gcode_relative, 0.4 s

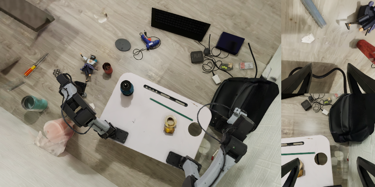R 277 -272 544, 44 -5 -90, -10 -99 1, 97. L 151 499 223, 12 -4 -99, 98 15 11, 61. Camera 112 92 1595, 12 5 -99, 40 -92 0

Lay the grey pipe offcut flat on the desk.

T1 G91 G1 X1.7 Y-4.1 Z4.0 A0.2 B-0.1 C0.3 S98.1
T2 G91 G1 X-25.7 Y48.3 Z-80.0 A0.0 B4.4 C18.8 S59.5
